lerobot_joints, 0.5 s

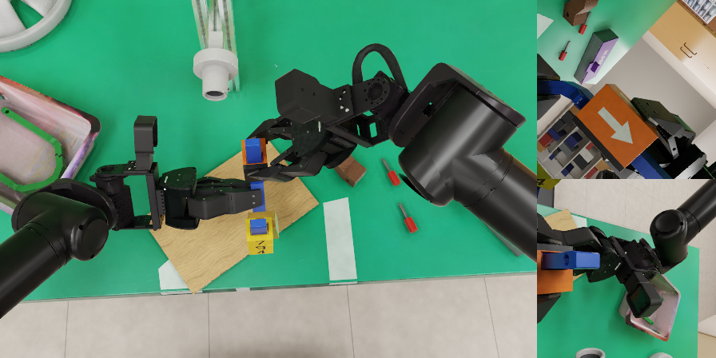R joints -60 -35 61 -95 -33 39 56, 494 7 246, -3 76 -65, 100 4 1, 44. L joints -54 38 -89 -68 95 9 -58, 466 16 160, 1 -100 0, -71 -1 70, 12. Camera 207 4 978, 33 -1 -94, -4 -100 0
{"right_j1.pos": -59.7, "right_j2.pos": -34.9, "right_j3.pos": 61.1, "right_j4.pos": -95.4, "right_j5.pos": -32.9, "right_j6.pos": 39.5, "right_j7.pos": 56.1, "right_grip.pos": 41, "left_j1.pos": -54.4, "left_j2.pos": 37.5, "left_j3.pos": -89.0, "left_j4.pos": -68.4, "left_j5.pos": 95.1, "left_j6.pos": 9.2, "left_j7.pos": -58.0, "left_grip.pos": 11}

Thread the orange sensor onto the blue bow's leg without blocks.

{"right_j1.pos": -59.3, "right_j2.pos": -34.7, "right_j3.pos": 61.5, "right_j4.pos": -94.8, "right_j5.pos": -32.6, "right_j6.pos": 38.9, "right_j7.pos": 56.1, "right_grip.pos": 57, "left_j1.pos": -54.4, "left_j2.pos": 37.5, "left_j3.pos": -89.0, "left_j4.pos": -68.4, "left_j5.pos": 95.1, "left_j6.pos": 9.2, "left_j7.pos": -58.0, "left_grip.pos": 0}
